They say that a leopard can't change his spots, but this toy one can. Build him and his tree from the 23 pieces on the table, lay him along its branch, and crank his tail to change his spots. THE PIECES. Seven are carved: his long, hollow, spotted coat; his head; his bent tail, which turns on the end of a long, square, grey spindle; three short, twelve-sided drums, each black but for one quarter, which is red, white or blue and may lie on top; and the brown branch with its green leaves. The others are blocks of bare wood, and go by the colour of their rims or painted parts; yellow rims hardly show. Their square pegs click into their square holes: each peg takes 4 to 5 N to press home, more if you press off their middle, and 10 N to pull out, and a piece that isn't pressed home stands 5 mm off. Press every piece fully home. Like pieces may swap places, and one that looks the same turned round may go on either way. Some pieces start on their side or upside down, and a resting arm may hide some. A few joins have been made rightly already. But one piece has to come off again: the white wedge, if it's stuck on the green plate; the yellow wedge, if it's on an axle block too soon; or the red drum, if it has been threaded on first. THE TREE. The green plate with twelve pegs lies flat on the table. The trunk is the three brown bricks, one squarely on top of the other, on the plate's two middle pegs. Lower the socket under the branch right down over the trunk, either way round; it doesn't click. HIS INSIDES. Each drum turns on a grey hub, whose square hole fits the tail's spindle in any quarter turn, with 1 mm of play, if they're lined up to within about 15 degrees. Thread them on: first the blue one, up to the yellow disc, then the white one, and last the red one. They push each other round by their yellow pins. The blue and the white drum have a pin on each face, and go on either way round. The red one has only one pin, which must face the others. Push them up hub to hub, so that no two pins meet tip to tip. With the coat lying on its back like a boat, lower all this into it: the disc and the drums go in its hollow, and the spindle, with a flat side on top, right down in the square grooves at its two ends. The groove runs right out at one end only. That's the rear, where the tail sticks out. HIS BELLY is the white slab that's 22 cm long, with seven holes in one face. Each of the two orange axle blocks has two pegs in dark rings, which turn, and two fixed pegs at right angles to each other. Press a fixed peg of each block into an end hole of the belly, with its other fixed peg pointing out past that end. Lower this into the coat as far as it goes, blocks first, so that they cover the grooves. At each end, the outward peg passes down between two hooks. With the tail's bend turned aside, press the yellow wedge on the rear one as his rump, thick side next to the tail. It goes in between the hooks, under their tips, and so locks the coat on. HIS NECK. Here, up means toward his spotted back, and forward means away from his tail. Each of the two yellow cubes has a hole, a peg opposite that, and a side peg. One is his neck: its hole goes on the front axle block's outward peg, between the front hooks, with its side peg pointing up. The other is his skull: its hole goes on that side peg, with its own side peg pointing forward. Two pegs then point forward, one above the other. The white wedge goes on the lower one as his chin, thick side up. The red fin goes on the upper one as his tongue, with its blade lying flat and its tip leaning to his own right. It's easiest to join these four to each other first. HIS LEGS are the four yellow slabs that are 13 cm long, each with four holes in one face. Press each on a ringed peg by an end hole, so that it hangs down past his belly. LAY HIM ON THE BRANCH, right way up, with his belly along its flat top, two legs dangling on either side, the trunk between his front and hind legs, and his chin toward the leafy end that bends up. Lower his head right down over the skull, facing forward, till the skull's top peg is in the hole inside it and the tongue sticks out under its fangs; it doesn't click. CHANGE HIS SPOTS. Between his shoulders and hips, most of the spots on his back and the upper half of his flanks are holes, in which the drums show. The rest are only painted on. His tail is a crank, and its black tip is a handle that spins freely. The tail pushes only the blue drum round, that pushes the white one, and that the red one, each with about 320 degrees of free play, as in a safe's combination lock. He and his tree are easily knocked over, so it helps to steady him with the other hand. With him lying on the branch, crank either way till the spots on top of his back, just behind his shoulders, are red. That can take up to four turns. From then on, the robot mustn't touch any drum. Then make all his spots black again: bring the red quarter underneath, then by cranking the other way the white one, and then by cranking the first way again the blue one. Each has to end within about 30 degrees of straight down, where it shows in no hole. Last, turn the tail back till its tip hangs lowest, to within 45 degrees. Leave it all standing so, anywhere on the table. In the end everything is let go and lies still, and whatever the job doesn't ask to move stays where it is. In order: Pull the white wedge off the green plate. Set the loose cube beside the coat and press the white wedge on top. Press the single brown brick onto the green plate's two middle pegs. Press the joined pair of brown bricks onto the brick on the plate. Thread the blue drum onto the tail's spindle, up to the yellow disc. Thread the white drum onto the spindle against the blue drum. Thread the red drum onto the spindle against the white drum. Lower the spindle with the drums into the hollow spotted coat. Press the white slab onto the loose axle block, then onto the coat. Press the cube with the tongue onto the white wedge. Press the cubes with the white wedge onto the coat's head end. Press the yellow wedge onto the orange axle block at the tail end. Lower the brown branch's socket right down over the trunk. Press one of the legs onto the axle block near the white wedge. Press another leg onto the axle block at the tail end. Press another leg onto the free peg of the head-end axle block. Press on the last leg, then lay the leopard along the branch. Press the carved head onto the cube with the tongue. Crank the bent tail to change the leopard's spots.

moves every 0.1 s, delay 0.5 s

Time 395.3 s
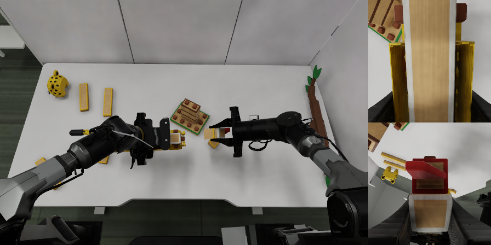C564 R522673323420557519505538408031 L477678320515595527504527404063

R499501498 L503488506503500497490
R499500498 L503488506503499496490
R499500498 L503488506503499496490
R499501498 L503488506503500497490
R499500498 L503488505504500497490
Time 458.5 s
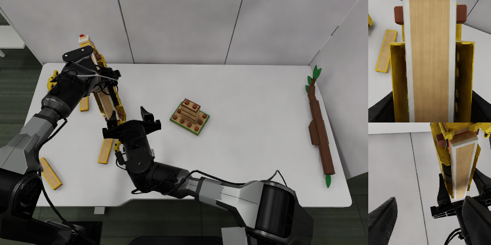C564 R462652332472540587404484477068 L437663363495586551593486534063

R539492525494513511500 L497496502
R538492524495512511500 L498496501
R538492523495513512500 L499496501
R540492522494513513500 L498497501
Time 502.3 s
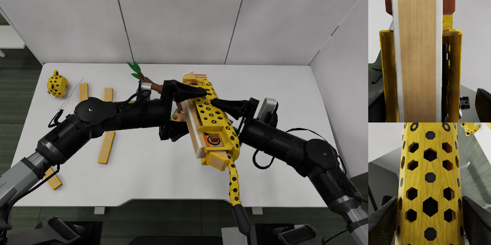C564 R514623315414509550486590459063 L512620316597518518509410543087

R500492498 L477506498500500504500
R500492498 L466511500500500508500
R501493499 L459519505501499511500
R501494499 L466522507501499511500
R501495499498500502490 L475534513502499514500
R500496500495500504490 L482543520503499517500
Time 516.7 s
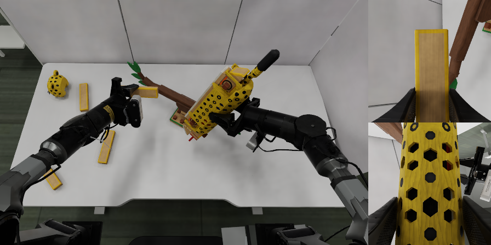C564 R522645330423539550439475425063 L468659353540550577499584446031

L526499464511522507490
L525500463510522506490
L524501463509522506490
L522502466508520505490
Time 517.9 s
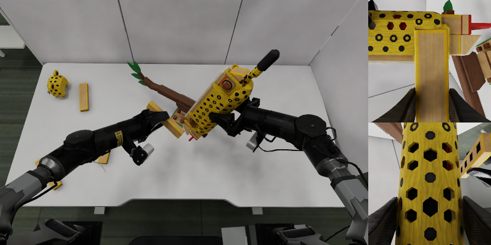C564 R522645330423539550439475425063 L490656328575539553461591489031

L508503505
L507503506
L506503504
L504502501
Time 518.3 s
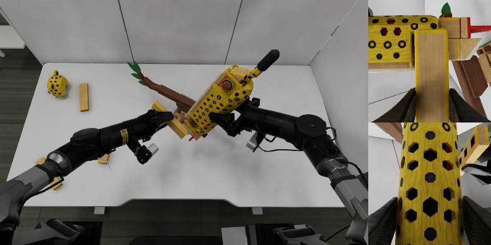C564 R522645330423539550439475425063 L493657329576539552459591491031

L503501499
L502501499
L502501499
L502501499
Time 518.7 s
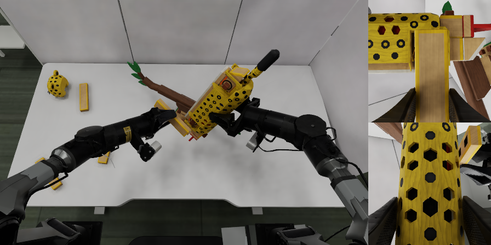C564 R522645330423539550439475425063 L495658331576539552459591491031

L502501499
L502501499
hold
hold
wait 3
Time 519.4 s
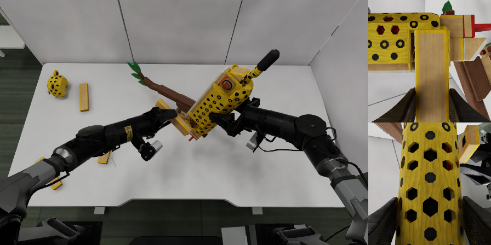C564 R522645330423539550439475425063 L496658331576539552460591491031

R498501499499500502490
R497503497497500503490
R496502495497500502490
R494500493
R494498493
R494498493
R495499495
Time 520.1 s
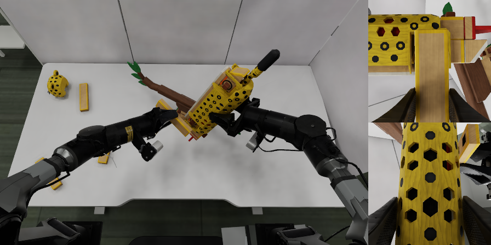C564 R522645330423538550439474425063 L496658331576539551460591491031

R496500496
R497501497
R498501498
R499502498
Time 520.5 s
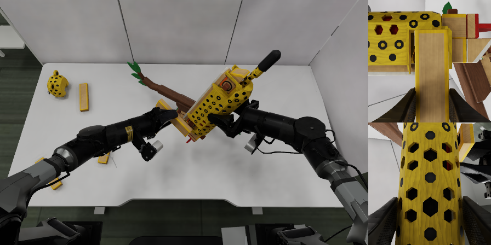C564 R522645329422538550438471427063 L496658331576539551460591490031

R499502498
R499502498
R499501498
R499501498
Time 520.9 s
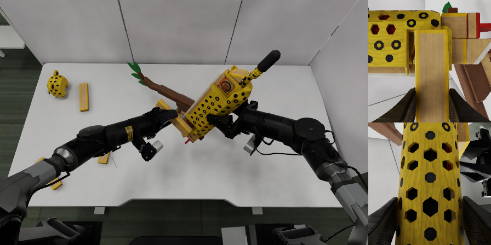C564 R521644328422537550439471427063 L496658331576539551460591490031

R499501499
R499501499
R499501499
R499501499
R499501499
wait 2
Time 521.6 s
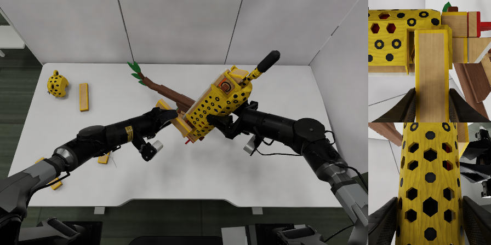C564 R521644328422538550438471427063 L496658331576539551460591490031

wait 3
R498500500
R497500499
R497500499
R498500499
R498500499
R499500498
R499499498
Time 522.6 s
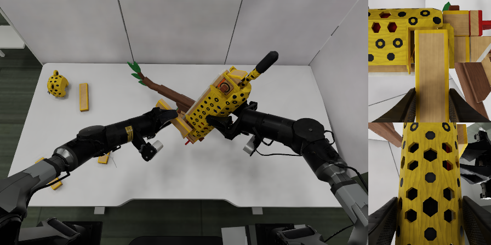C564 R520644328422538550439471426063 L496658331576539551460591490031

R499499498
R498499497
R498499497
R498498497
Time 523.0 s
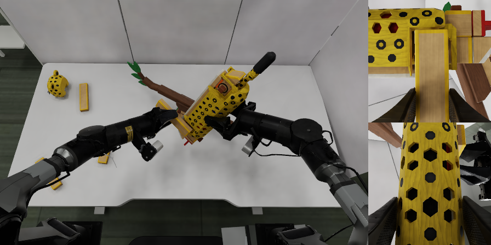C564 R519645327422538550439471426063 L496658331576539551460591490031

R497498496
R497498497
R498498497
R498498497
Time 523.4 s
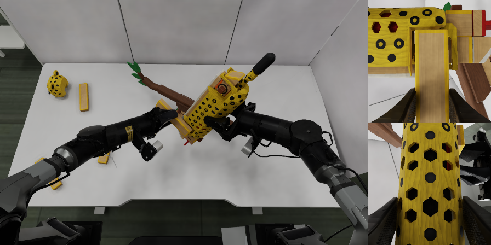C564 R519644327423539550438472427063 L496658331576539551460591490031

R498498497
R498498497
R498498497
R498498497
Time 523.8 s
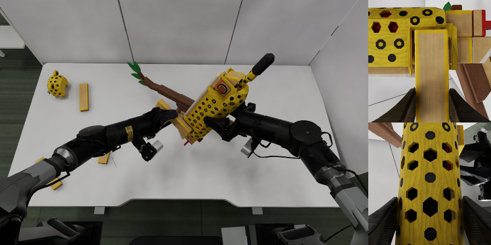C564 R519644327423539551438472427063 L496658331576539551460591490031

R498498497
R498499497
R498499498
R498499498
R498499498
R498499498
R498499498
R498499498
R498499498
R498499498
R498499498
R498499498
R500499499
R501500500
R500499500
hold
R500499499
R500500499
R499500498
R499499497
R498499497
hold
R500500500
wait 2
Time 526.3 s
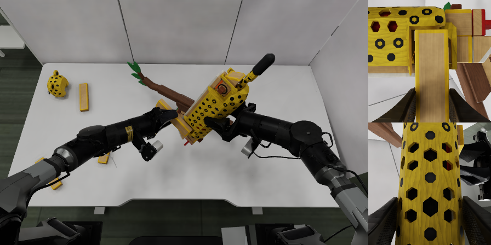C564 R519644326423539551438472427063 L496658331576539551460591490031

hold
hold
hold
R498499498500499501490 L499500501
R496498496499498501490 L499501502
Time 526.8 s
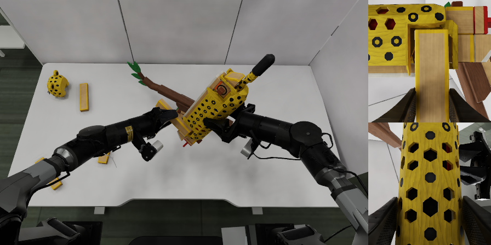C564 R518644325422538550438471427063 L496658331576539551460591490031

R494497492499497502490 L498502503500499501490
R491495489498496503490 L497502504
R490495487498495503490 L497502505500498501490
R488494486498495504490 L497503506
R488494485498494503490 L497504505
R488494485498493504490 L496504505
R488495485497493504490 L497504505
R488495485498493504490 L498504504
R493497491498496502490 L499503501
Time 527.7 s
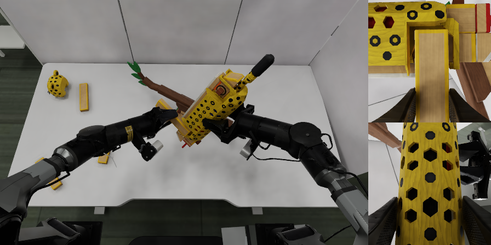C564 R518644325422538550439471427063 L496658331576539551460591490031

R497499495499497501490 L500502498500500500490
R499500498500499500490 L500501498500501500490
R501501500500500499490 L500501497
R502502502 L500501496
R504503505501501499490 L500501496
R506504507501502498490 L500500495500502500490
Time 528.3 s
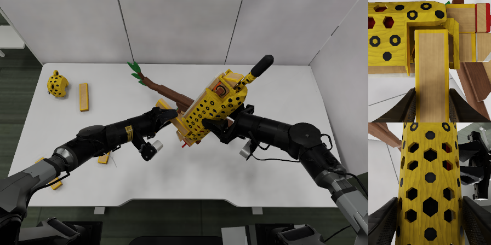C564 R518643325423538550438471427063 L496658331576539552460591491031

R506504507501502497490 L501500495
R507505509502503497490 L501500494
R509505511502504497490 L501499494
R509505511502504497490 L501499494
R509505511502504497490 L501499494
R508505510502504497490 L501499494
R508505510502504497490 L501499494
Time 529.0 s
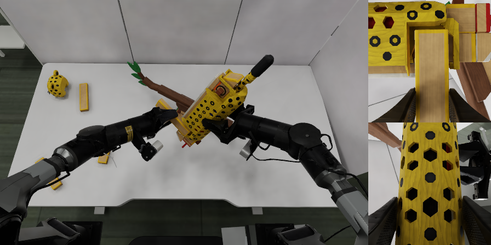C564 R518643325423538550438471427063 L496658331576539552460591491031

R508505510502504497490 L501500495
R509505511502504496490 L501500496
R509504511503504496490 L502499497
R508504511503504497490 L502499497
R508504511503503497490 L502499497
R508504510502503497490 L502499497
R508504510502503497490 L502499497
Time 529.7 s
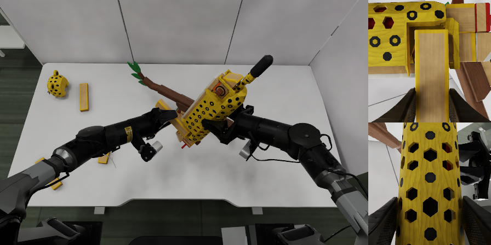C564 R517644324422539550438471427063 L496658331576539552459591491031

R508504511502504497490 L502499497
R508504511502504497490 L502499497
R508504511502504497490 L502499497
R508504511502504497490 L501499497
R508504511502504497490 L501499497
R507503509502503497490 L502499498
R507503508502503497490 L502499498
R506503508502503498490 L502499498
R506503508502503498490 L502499498
R507503508502502497490 L502499498
R507503508502503497490 L502499498
R506503508502503498490 L502499498
R506503508502503498490 L501499499
R506503508502502497490 L501499498
R506503508502503497490 L502499498500501499525
R506503508502503498490 L501499499500501499525
R506503508502503498490 L501499499500501499520
R503501503 L497502503
L495503505
R498500498 L495504506500497502500
R498500498 L495503506500497502500
R498500498 L483503500499497503500
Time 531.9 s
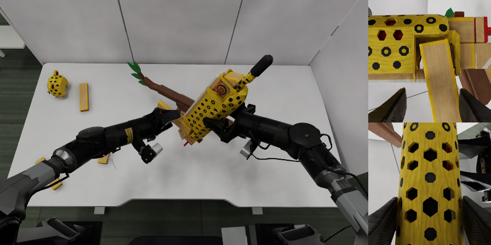C564 R519644327425539553435473429063 L497657329579538549461592492053

R498500498 L472502495497496504500
R498500498 L464501506495490503500
R499500498 L461500521493484501500
R499500498 L463500536493479499500
R499500498 L464501544493476498500
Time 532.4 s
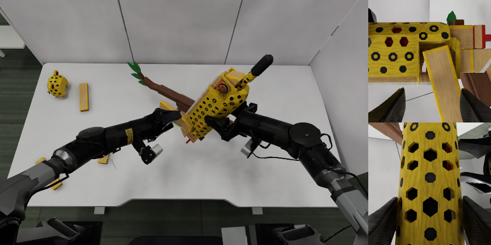C564 R520645327426540555434475429063 L497657328579537548461592493054

R499500498 L472500539495480499500
R499500498 L472500542495479498506
R498500498 L469501545494478497506
R499500498 L472502539495481498500
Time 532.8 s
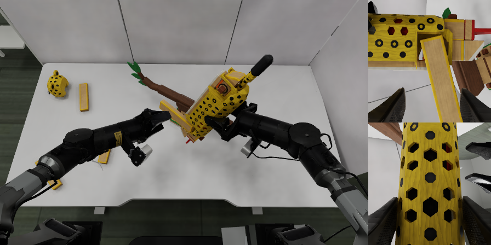C564 R520645328426540554434475429063 L490656327577540550461591488054

L469503540494479497500
L466504542493477497500
L470504535494480498500
L466505536493479497500
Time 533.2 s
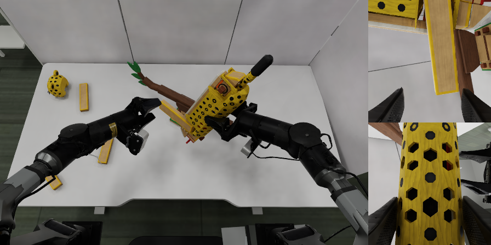C564 R520645327426540554434475429063 L483655336568541560466591476057

L462505538493477496500
L468505531494481497500
R493503494498496500490 L465506531493480496505
R486506489497492500490 L461507533492478495505
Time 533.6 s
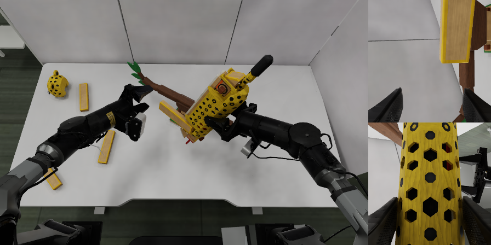C564 R520645327426540554435474429063 L476655348557542570477591465060

R476511481496487501490 L455509536491475494500
R470514476495483501490 L451510536491473494500
R466515471494481501490 L451512532490473493500
R465516469493480502490 L451512529490473493500
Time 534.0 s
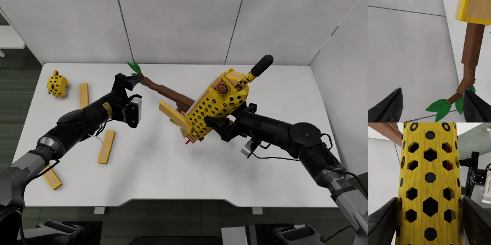C564 R520645327425540553435474429063 L469655356547544577487589457061

R475510477495486501490 L462510521492480495500
R476509478496487502490 L462511519493480495505
R474509477496486502490 L459512520492479494505
R475509478496486502490 L454515520491476492500
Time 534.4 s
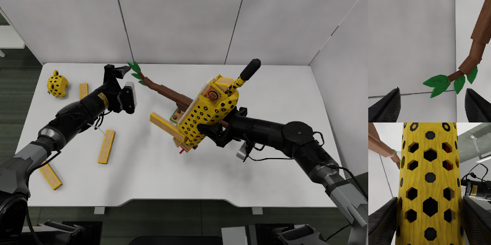C564 R513648322419541542445470422063 L460657365533547582504586449064

R477508479496486502490 L451516519490474491500
R485502486498491502490 L451518516489474491500
R491498492499495501490 L452518514489475491500
R495496496 L453519511489475490500
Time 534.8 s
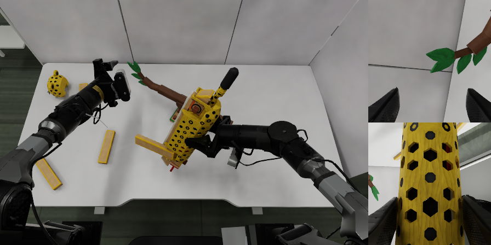C564 R504653314413542525459464416063 L450659372520552583520581445068

R497496497 L455520508489476491500
R498498497 L456521506489476490500
R498498497 L457521504488476490500
R497498496 L459522502488476489500
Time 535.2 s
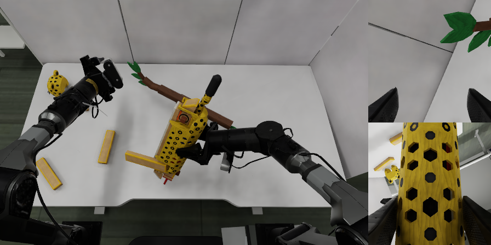C564 R498657309410542513469460414063 L439663377506558581541573445069

R497498496 L461522500488476489500
R498498497 L463523498489477488500
R498498497 L464524496489477488500
R498498497 L466524495488477488500
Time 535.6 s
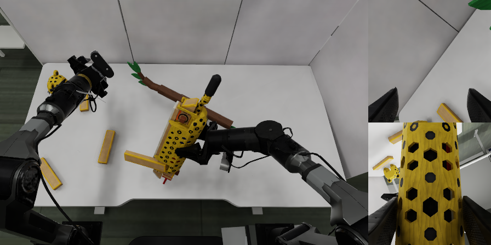C564 R498656309410542513469460413063 L428667380495565576560562450069

R498498496 L468524494488477487500
R498498496 L471524492488478487500
R497498496 L473524491488478486500
R497498496 L475525490488479486500
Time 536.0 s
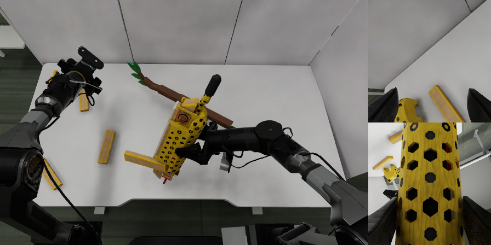C564 R498656309410542513469460413063 L419672381488572568576551459069

R498498497 L477525490488479486500
R498499497 L479524489488479486500
R498498497 L481523488488480485500
R498498496 L483523488488480484500
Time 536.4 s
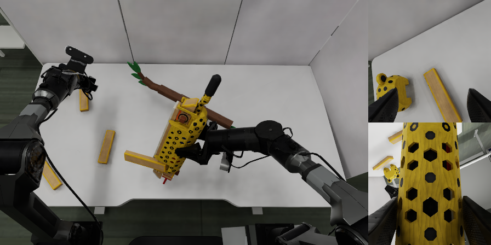C564 R498656309410542513469460413063 L411679380484582556590535475069

R498498497 L485523488488480484500
R497498496 L488526490489482485500
R497498496 L490526492490485487500
R498498496 L492522493491488490500
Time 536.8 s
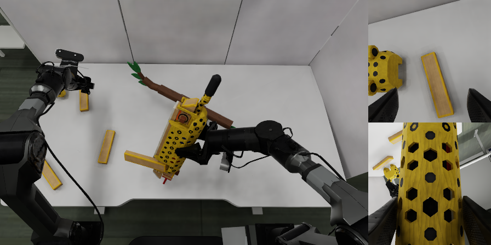C564 R498656309410542513469460413063 L406686378486589544598519492069

R498498497 L493518496493493494500
R498498497 L494515497495496496500
R498498497 L494514498497497498500
R498498497 L494513499497498498500
